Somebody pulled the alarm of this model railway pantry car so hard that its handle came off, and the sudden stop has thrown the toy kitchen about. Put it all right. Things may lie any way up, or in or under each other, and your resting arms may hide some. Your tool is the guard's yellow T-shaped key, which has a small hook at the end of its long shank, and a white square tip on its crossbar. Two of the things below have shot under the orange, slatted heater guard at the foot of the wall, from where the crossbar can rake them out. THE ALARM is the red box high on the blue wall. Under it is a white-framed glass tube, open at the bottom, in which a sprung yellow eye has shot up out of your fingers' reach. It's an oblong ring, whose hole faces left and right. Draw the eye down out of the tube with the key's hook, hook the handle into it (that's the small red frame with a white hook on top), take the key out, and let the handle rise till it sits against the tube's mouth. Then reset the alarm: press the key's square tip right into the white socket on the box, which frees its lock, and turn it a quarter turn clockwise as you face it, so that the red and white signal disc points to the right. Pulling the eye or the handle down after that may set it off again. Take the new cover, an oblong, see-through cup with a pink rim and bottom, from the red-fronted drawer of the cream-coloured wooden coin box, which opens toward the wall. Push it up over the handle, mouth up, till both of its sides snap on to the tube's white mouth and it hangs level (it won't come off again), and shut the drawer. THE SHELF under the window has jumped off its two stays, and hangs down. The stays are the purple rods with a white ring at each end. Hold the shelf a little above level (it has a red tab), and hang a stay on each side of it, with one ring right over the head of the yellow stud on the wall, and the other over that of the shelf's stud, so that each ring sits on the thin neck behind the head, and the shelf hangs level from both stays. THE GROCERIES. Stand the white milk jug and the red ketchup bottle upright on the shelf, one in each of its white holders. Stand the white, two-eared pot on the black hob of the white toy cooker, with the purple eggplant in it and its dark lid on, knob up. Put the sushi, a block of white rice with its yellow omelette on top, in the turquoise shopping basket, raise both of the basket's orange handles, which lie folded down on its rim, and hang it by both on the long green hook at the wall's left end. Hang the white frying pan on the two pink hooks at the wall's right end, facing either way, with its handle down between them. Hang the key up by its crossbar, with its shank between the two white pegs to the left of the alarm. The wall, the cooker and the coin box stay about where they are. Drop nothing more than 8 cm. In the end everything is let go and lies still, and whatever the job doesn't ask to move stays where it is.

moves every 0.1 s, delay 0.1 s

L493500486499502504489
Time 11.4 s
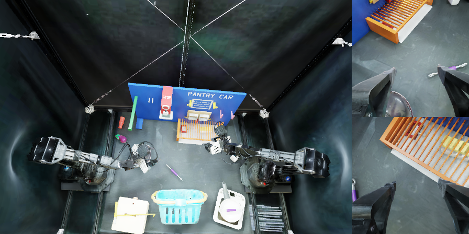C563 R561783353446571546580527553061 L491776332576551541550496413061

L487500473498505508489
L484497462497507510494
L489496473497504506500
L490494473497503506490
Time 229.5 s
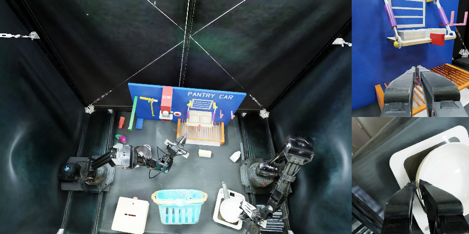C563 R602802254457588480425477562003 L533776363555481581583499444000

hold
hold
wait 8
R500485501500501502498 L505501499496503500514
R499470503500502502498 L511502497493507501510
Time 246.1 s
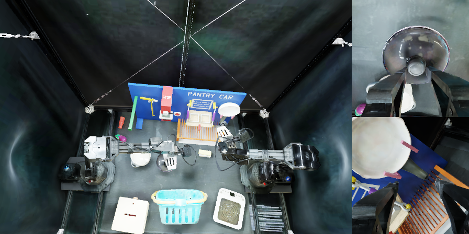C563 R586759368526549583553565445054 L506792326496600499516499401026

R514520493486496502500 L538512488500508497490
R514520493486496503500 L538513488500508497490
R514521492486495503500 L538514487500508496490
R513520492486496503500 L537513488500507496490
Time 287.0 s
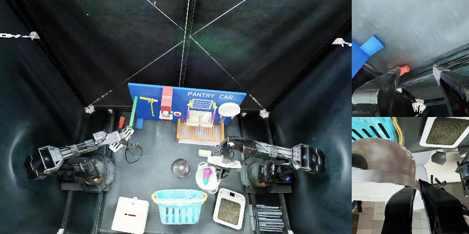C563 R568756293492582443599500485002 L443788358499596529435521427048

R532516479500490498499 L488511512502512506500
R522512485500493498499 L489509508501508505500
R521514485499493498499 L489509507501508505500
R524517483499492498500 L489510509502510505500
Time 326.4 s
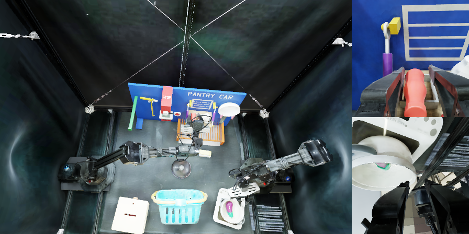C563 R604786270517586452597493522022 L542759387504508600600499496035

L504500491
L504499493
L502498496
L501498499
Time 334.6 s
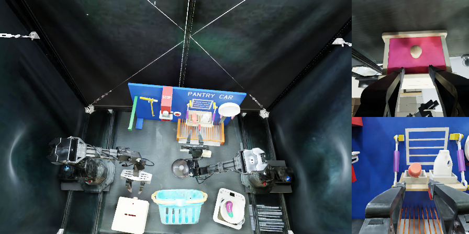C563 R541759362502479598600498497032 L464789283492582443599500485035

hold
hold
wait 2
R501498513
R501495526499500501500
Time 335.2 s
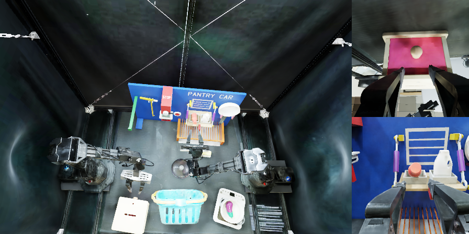C563 R541759362502479598600498498032 L464790283491582443599501486035

R502494532
R503495532
R501496522
R500496515
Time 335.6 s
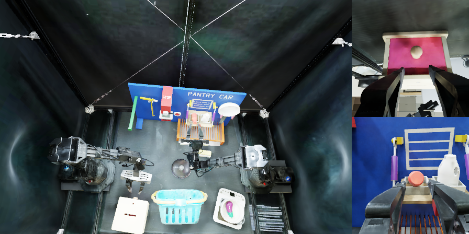C563 R542758371503480598600500497032 L464790283491582443599501486035

R500497508
R500498504
R500500503
R501499503
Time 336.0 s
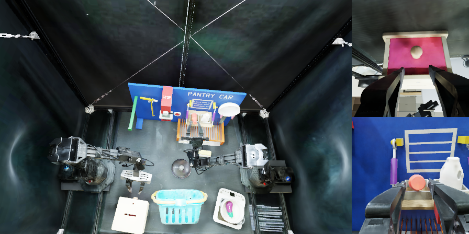C563 R541757373502480598600500498032 L464790283491582443599501486035

R500500502500500500468
R501499501500500500468
R500500501500500500482
R500500500500500500483
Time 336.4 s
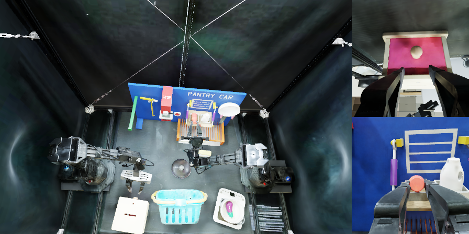C563 R541757374502480598600500497019 L464790283491582443599501486035

R500501500500500499483
hold
R500493500
R500485500
R501482502492499500490
R501483505485497500490
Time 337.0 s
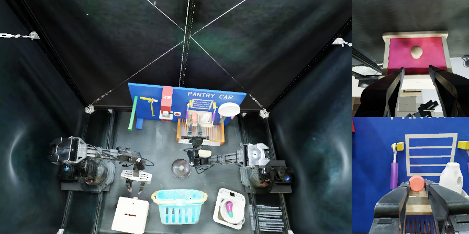C563 R541753374502483598600498498019 L464790283491582443599501486035

R501488506479496500490
R501492506478496500490
R500495506477496500490
R499496506477496500490
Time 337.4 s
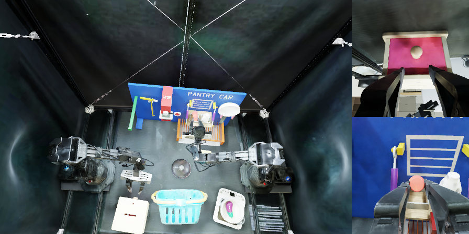C563 R542750376497509600600496503019 L464790283491582443599501486035

R499496506477496500490
R499496506477496500490
R499497506477496500490
R498497506477497500490
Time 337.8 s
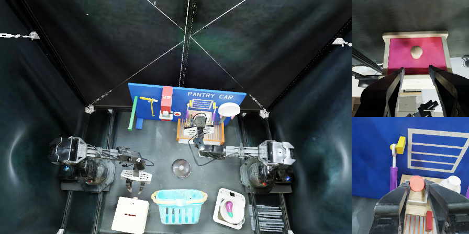C563 R542749378494533594599494508019 L464790283491582443599501486035

R497498506476497500490
R497499505476496501490
R497499506476496501490
R497498506477496501490
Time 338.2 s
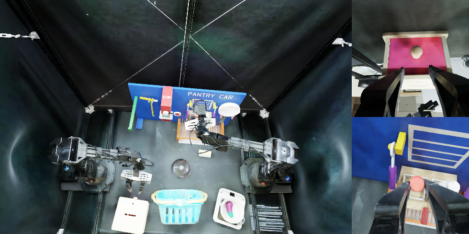C563 R542748380492559580599494514019 L464790283491582443599501486035

R497498503485498502490
R496500503485498501490
R495502503481497500490
R495503504486498500490
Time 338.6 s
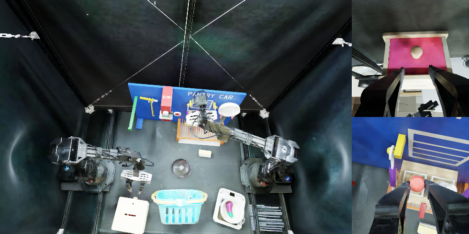C563 R542746382489577563598498519019 L464790283491582443599501486035

R497505503493500500490
R494506499
R493505498
R493505499
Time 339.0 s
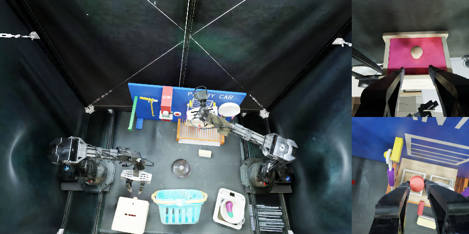C563 R543746383490580559598499518019 L464790283491582443599501486035

R493505498
R495504499
R496502498
R497500499
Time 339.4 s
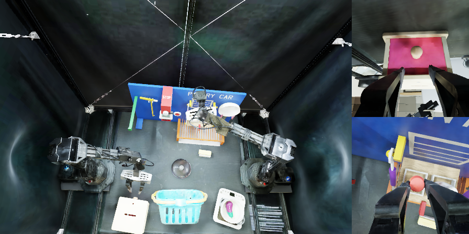C563 R542747383490581558598499519019 L464790283491582443599501486035

hold
hold
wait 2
R500503500499500501490
R500506501499500502490
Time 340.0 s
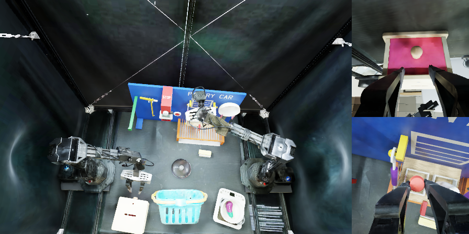C563 R541747383489581558598500519019 L464790283491582443599501486035

R501507501
R503509501498501502490
R505511501498501502490
R506508502499502502490
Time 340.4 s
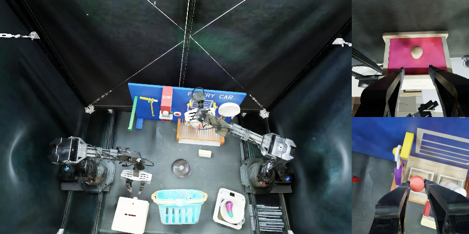C563 R540750382486581557598502521019 L464790283491582443599501486035

R507504502
R507502501
R507501502
R506501502
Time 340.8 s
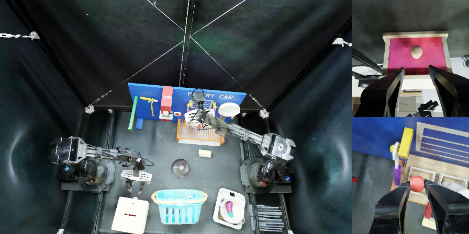C563 R540752382486581556598503520019 L464790283491582443599501486035

R506501502
R507501502
R507502502
R507503502
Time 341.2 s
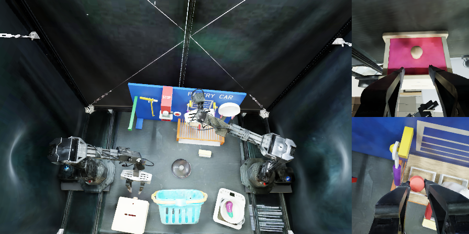C563 R540753382485581557598503520019 L464790283491582443599501486035

R507502502
R500500500500500500490
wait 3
R501501500500500500507
hold
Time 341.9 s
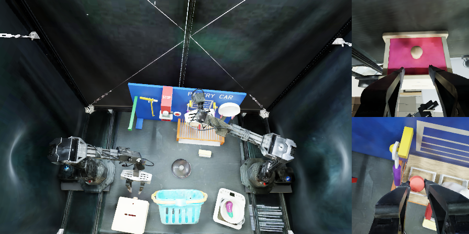C563 R540753383485581557598504521019 L464790283491582443599501486035

hold
hold
hold
R501501500500500500514
hold
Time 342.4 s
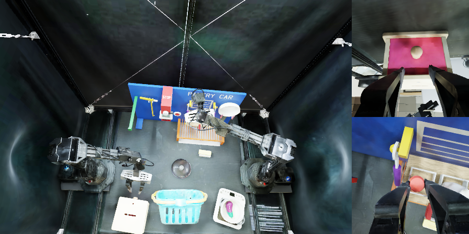C563 R540753383485581557598504521021 L464790283491582443599501486035

R501500500500500500496
R501500500500500500489
R501499500500500500494
hold
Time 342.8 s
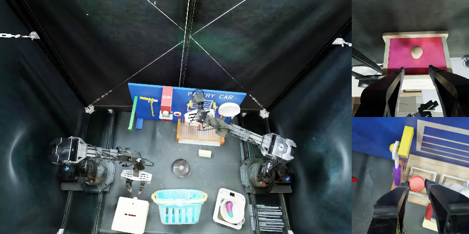C563 R540753383485581557598504521021 L464790283491582443599501486035

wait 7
R500499500500501500508
R500499500500501500508
R500500500500500500505
hold
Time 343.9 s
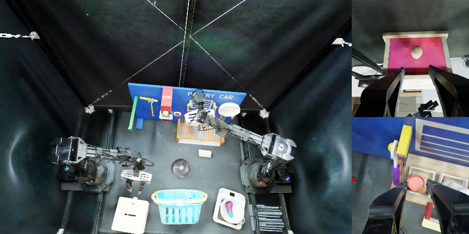C563 R540753382486581556598503520028 L464790283491582443599501486035

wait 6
R501494496 L501512494
R502489492 L501525488
R503479485 L499528483
R502471479 L496525483
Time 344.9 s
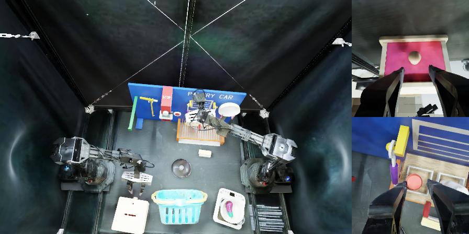C563 R542750381486581557598503519028 L465796280492582443599501486035

R498480468498498500500 L496517488
R496494461496497499500 L496512491
R494502464495496498500 L496508494
R493512465494496497507 L496505496
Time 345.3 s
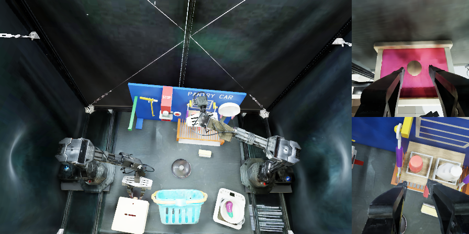C563 R541746370485583554597503522028 L464800277492582443599501487035

R493521465493497496507 L497503498
R493526463492497496500 L497502498
R494521473494497496500 L497501498
R494524474494497496505 L497501498
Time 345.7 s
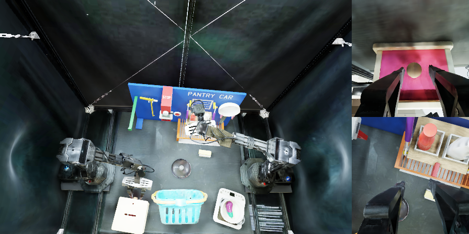C563 R539750359485587547597503526035 L465801277492582443599501487035

R493528471493497495505 L496501498
R491533465492496494500 L497501499
R493527473494496495500
R494528474494496495505 L499500500499500500464
